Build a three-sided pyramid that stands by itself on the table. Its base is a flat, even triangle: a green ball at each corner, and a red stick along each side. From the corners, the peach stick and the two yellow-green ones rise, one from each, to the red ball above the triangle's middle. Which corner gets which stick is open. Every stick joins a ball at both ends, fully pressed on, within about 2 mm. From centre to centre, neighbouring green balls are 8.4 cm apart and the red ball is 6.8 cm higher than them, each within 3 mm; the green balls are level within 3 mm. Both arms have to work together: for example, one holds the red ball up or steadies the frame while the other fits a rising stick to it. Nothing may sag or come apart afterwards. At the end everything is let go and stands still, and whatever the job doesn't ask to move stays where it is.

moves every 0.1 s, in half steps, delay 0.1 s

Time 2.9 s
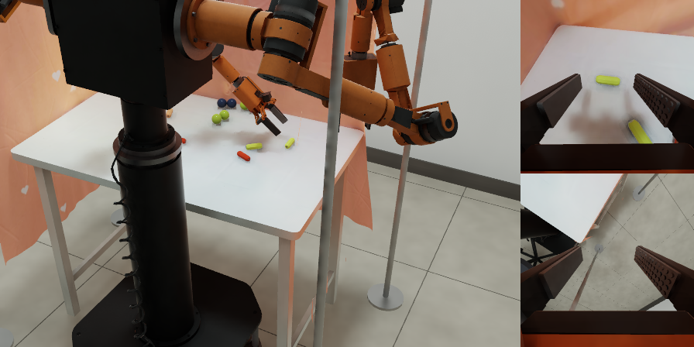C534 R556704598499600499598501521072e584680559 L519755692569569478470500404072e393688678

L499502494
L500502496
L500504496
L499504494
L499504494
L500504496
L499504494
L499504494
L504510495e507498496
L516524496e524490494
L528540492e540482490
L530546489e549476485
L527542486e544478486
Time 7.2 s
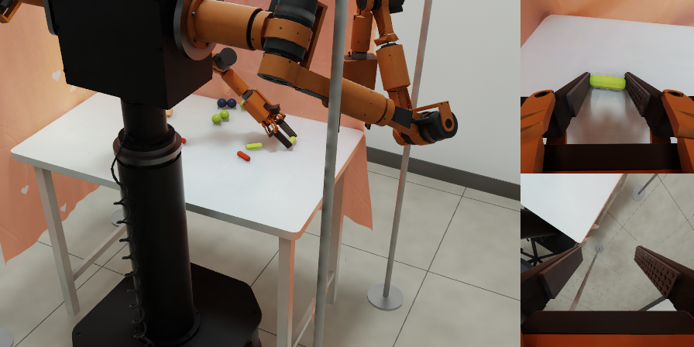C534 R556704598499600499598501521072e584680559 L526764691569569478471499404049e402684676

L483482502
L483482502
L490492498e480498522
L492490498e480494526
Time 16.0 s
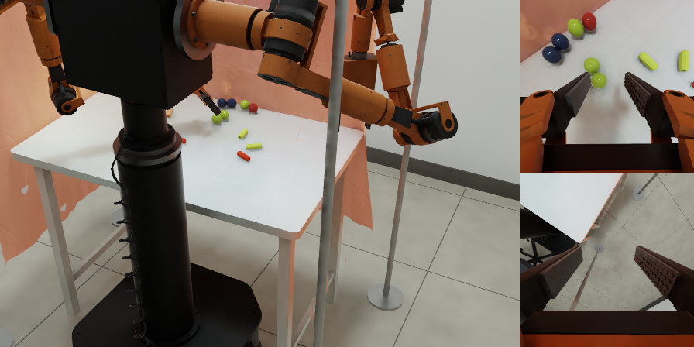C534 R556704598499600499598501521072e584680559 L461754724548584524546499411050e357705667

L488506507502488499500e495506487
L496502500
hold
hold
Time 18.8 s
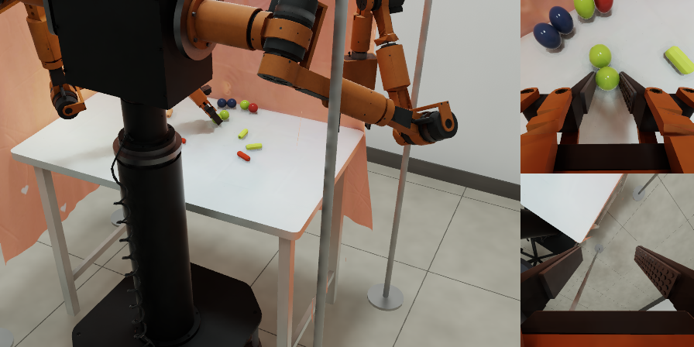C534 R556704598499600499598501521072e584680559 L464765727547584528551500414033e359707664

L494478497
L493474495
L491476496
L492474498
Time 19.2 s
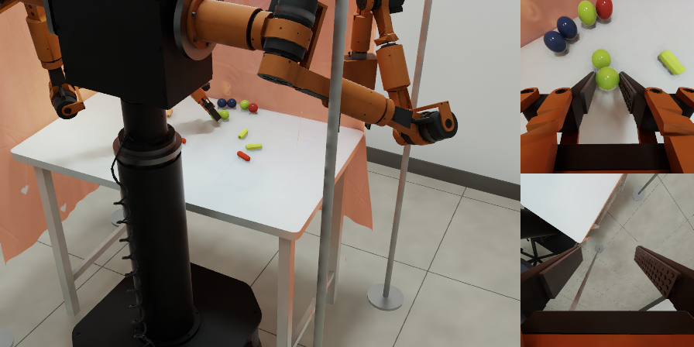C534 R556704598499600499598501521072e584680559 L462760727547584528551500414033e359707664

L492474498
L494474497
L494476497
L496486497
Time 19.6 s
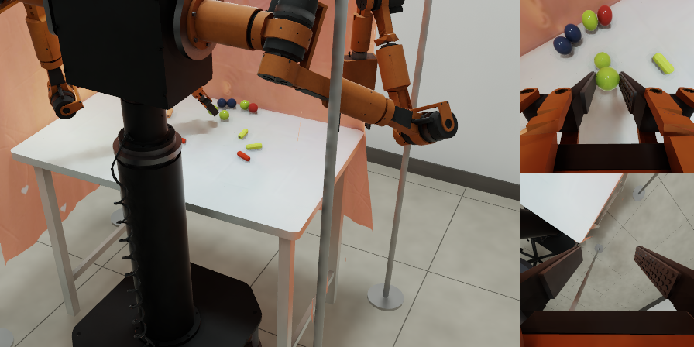C534 R556704598499600499598501521072e584680559 L461755726547584528551500414033e358707664

hold
hold
hold
L501506484499504503500e502502495
L501516443499518507500e503510476
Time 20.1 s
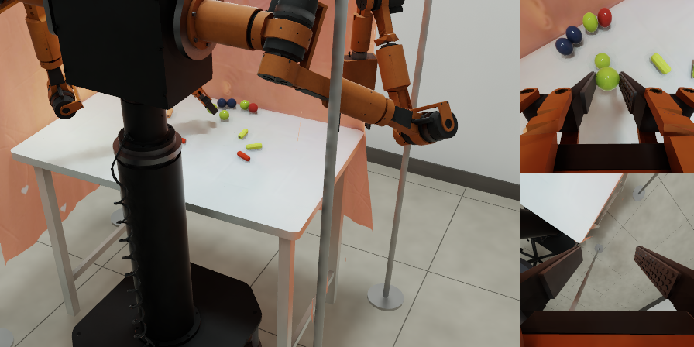C534 R556704598499600499598501521072e584680559 L460755725547584527550500413033e358707662

L499526392499534512500e504518452
L497532348497546515500e505524432
L492528323495554516500e507524419
L487518317495558512500e506522413
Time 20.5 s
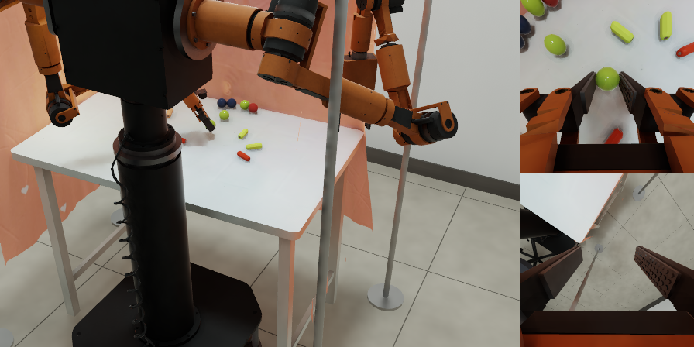C534 R556704598499600499598501521072e584680559 L460760695544589511518503402033e359711652

L483508326496556509500e504518414
L480500347495548507500e506512422
L483494382495538503500e506508438
L489494429497522499500e500504462
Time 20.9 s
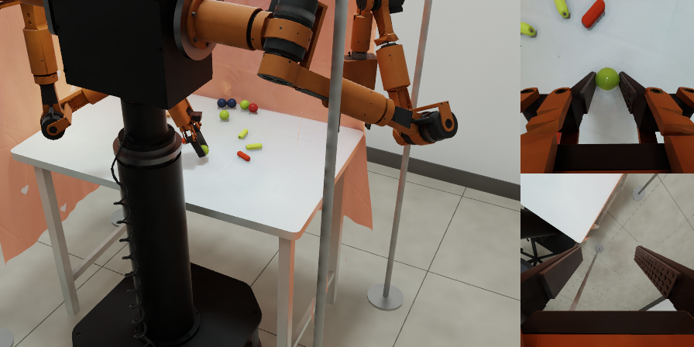C534 R556704598499600499598501521072e584680559 L456760663540591492481500402033e360714638

L497498472498508501500e501502486
L500500496
hold
hold
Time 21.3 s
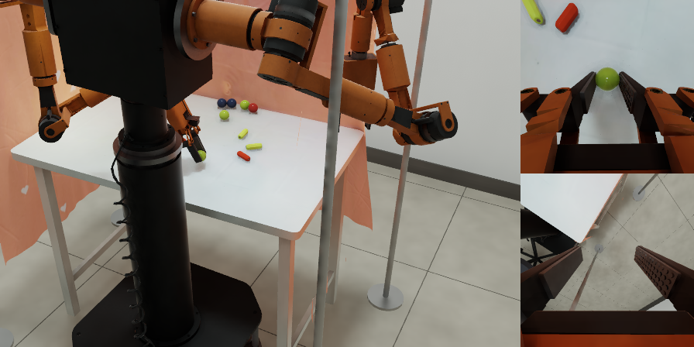C534 R556704598499600499598501521072e584680559 L456760660539591490478500403033e360714634

hold
L498504501
L498508501
L498508501
L500508500e485500515
L501506502e483500518
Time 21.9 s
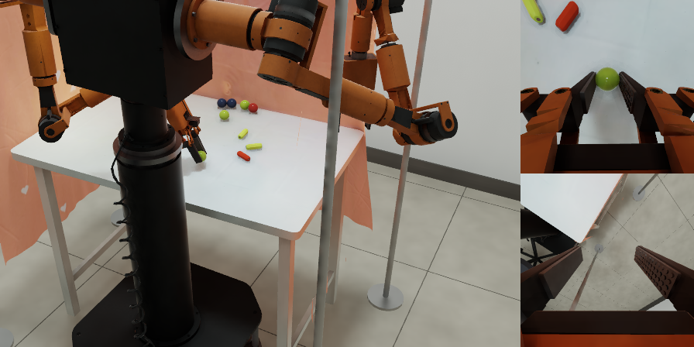C534 R556704598499600499598501521072e584680559 L455762660539591490478499402033e360714635

L499506503
L498506501
L498504501
L500504500
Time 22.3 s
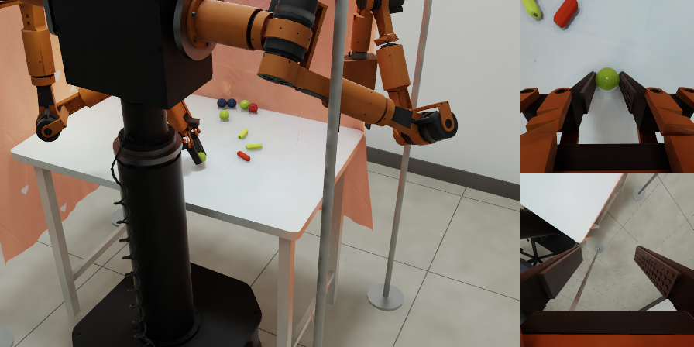C534 R556704598499600499598501521072e584680559 L455762661539591491478500403033e358714637

L500504500
L500504500e488500511
L500506500e487500514
L500506500
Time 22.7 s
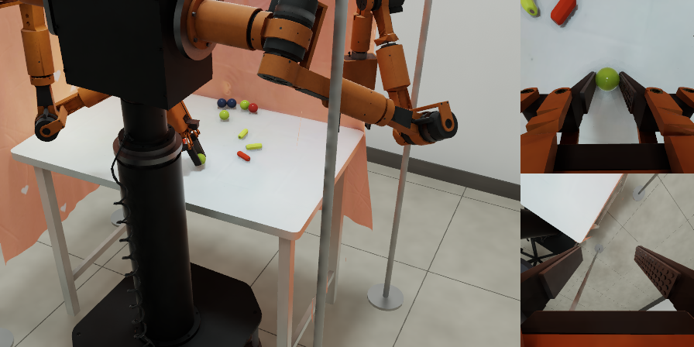C534 R556704598499600499598501521072e584680559 L455764661539591491478500403033e357714637

L500504500
L500504500
L500506500
L500506500
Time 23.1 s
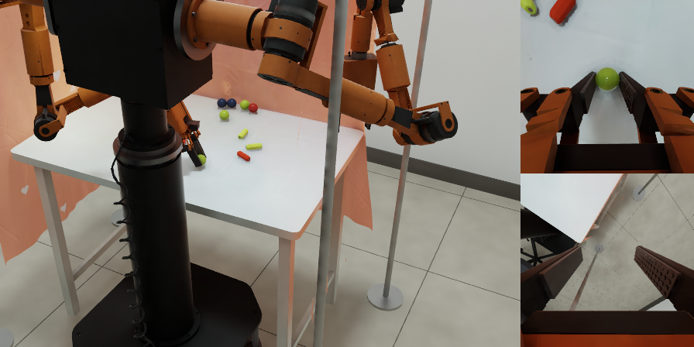C534 R556704598499600499598501521072e584680559 L456765661539591491478500403033e356714638

hold
hold
hold
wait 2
L500500500502500499515
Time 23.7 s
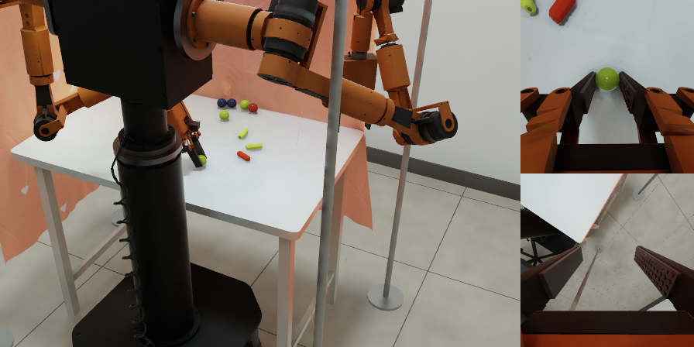C534 R556704598499600499598501521072e584680559 L456765661539591491478500403033e356714638

L500500500502500499515
L500500500500500500513
hold
hold
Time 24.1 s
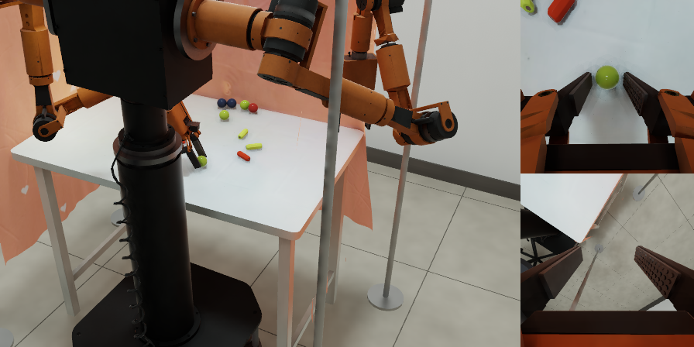C534 R556704598499600499598501521072e584680559 L455765660540591491478500403047e356714638

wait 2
L496488500
L492478502
L492474502
L494480501
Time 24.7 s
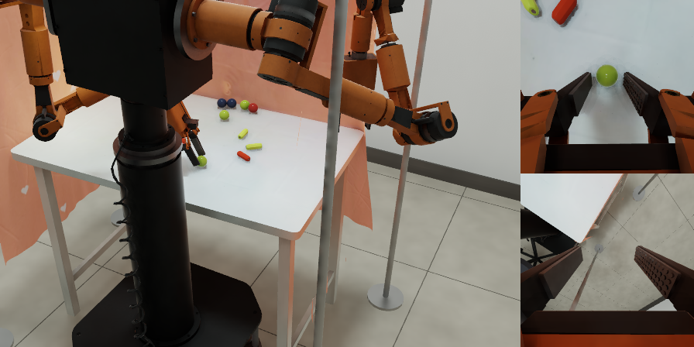C534 R556704598499600499598501521072e584680559 L454762661540591491478500403047e356714638

L494480501
L492476502
L492474502
L494482501
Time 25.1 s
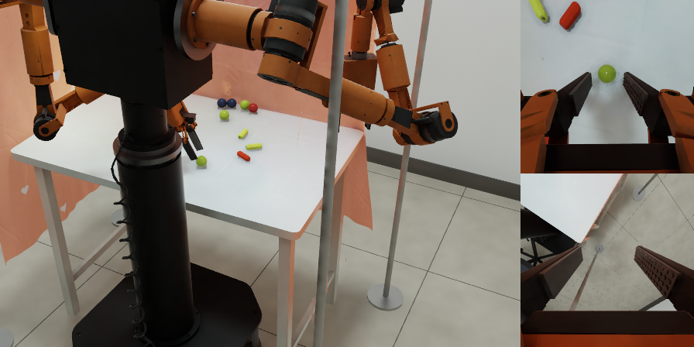C534 R556704598499600499598501521072e584680559 L453757661540591491478500403047e357714639

L498480501
L500474500
L502472499
L502472499
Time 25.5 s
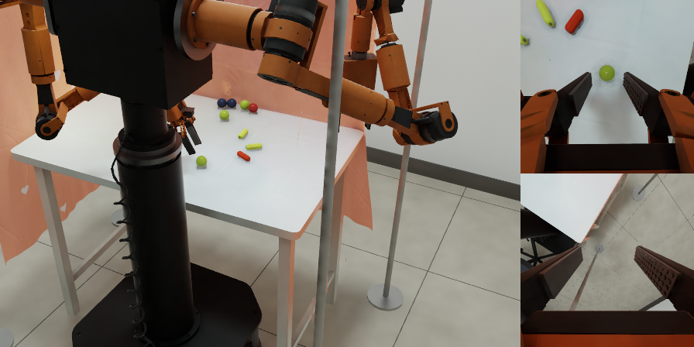C534 R556704598499600499598501521072e584680559 L452752661539592491478500403047e358713640

L500480500
L500492500
hold
hold
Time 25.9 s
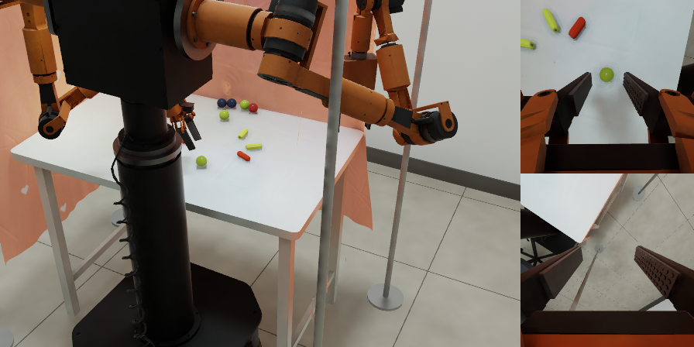C534 R556704598499600499598501521072e584680559 L452750661539592491478500403047e360713641

hold
L506502511500496500500e502500504
L514510540500482500500e503498514
L527516576502466499500e508494528
L534520611504456498500e513490541
L537520639505448497500e515488551
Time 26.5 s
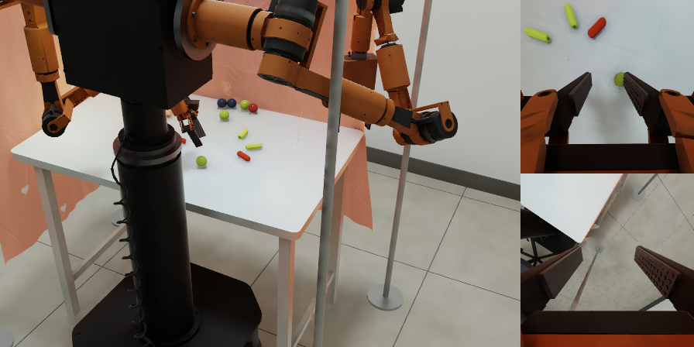C534 R556704598499600499598501521072e584680559 L458753675541591500500500400047e361712646

L538516657506440494500e518484556
L532510667506440490500e517482557
L524504666507444487500e516480555
L518500653506448486500e515480551
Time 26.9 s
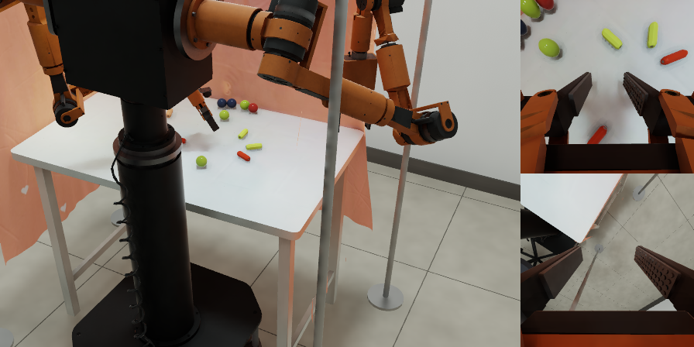C534 R556704598499600499598501521072e584680559 L464755709542588522544502410047e365709657

L512494634504456486500e513482543
L507492603503468489500e512484535
L503492562503482494500e506490520
L499498523501494497500e502496508
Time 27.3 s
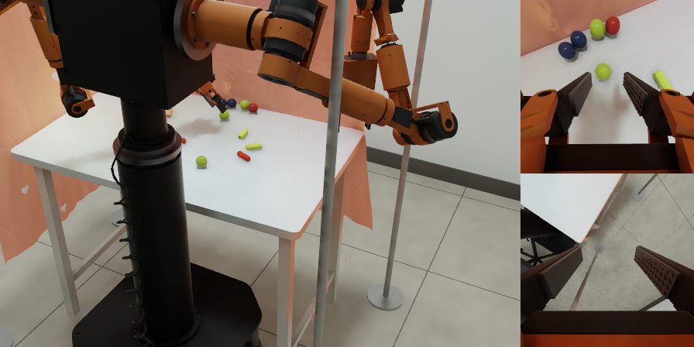C534 R556704598499600499598501521072e584680559 L466754731542584535565500424047e367706664

hold
hold
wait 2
L510524506e508500498
L525568514e518498495
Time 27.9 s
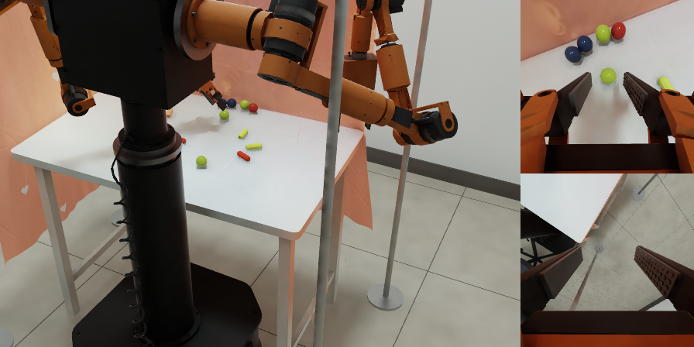C534 R556704598499600499598501521072e584680559 L466756733542584535565500424047e367705664

L525576514e519498497
L512538505e511498499
L503508501
hold
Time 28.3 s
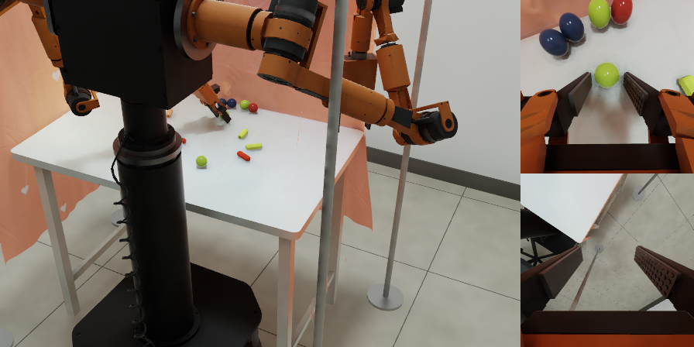C534 R556704598499600499598501521072e584680559 L469766733542584535565500424047e369705664

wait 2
L501496502
L503494501
L503496501500500500495
L500498500501500502495
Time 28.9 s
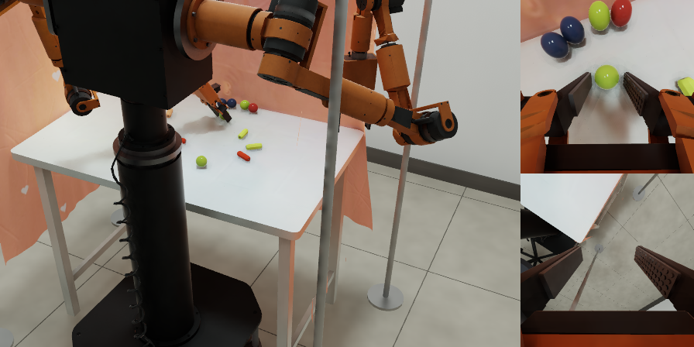C534 R556704598499600499598501521072e584680559 L470766734542584535565500424047e370705664

L500498500500498500495
L500500500500500500492
L500502500500500500492
L500500500500500500492
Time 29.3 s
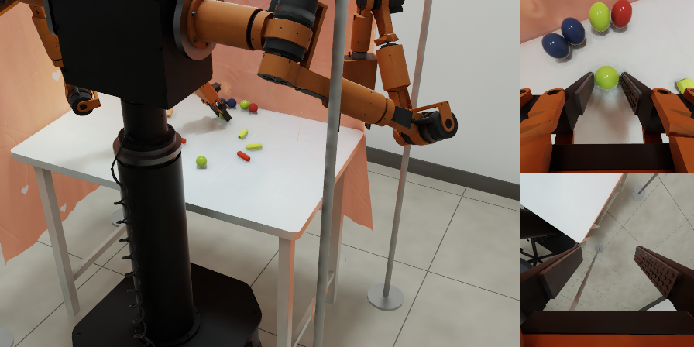C534 R556704598499600499598501521072e584680559 L470765734541584535565500424035e370705664

L500500500500500500492
L500500500500500500495
L500500500500500500492
L500500500500500500495
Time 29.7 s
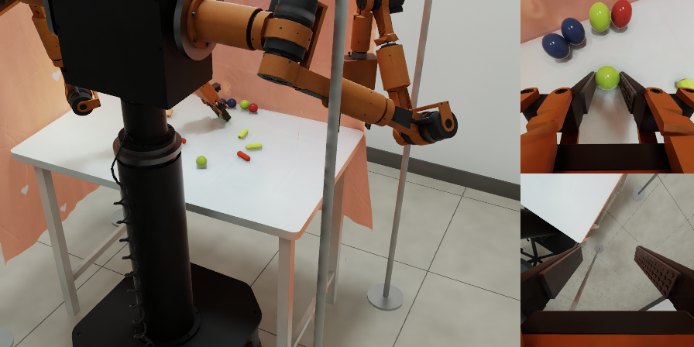C534 R556704598499600499598501521072e584680559 L470765734541584535565500424033e370705664

L500500500500500500495
L498488496500500500506
L494478494
L492474493
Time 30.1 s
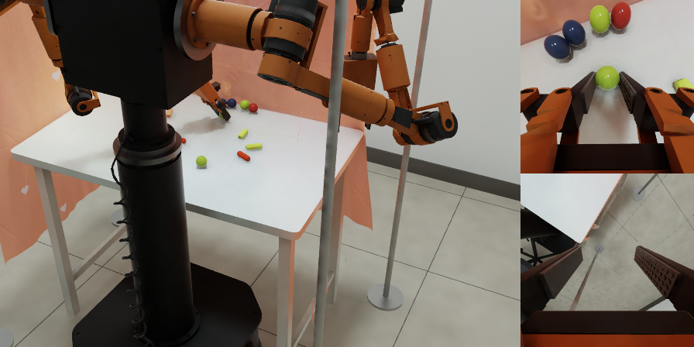C534 R556704598499600499598501521072e584680559 L470763733541584535565500424033e370705664

L492476493
L492476493
L493476495
L494474494
